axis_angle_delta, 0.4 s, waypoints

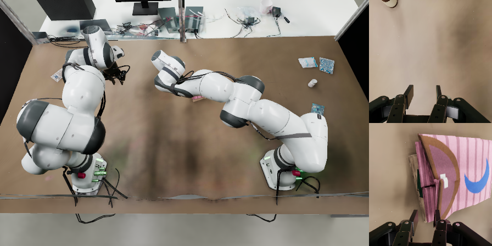R 455 -38 64, -2 -48 -88, 12 -87 47, 32. L 423 367 208, 0 1 -100, -8 -100 -1, 43. Camera -267 -25 1099, 43 1 -90, -1 -100 -2

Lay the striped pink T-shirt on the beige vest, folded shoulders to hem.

right position: -0.4 0.1 -0.1; rotation: 0.60 0.51 -0.62 0.6; gripper: 3.2
left position: 0.0 -0.1 0.0; rotation: -0.14 -0.89 -0.43 0.4; gripper: 4.3
